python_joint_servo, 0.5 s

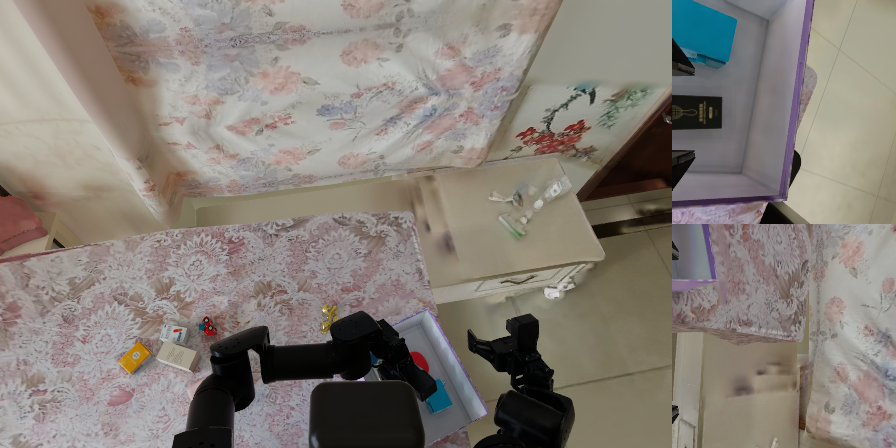R joints 23 -8 -25 -151 13 72 51, 348 -334 235, 77 22 -60, 25 -97 -4, 94. L joints -44 10 -82 -100 -10 27 -79, 200 -147 131, -49 -29 -82, -55 83 3, 54. Camera 24 41 1359, 47 -1 -88, 0 -100 1
right.servo_j([0.399, -0.147, -0.436, -2.638, 0.224, 1.264, 0.894])
right.gripper.move(0.094)
left.servo_j([-0.769, 0.183, -1.438, -1.746, -0.168, 0.466, -1.387])
left.gripper.move(0.054)

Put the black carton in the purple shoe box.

left.servo_j([-0.789, 0.229, -1.323, -1.869, -0.120, 0.509, -1.474])
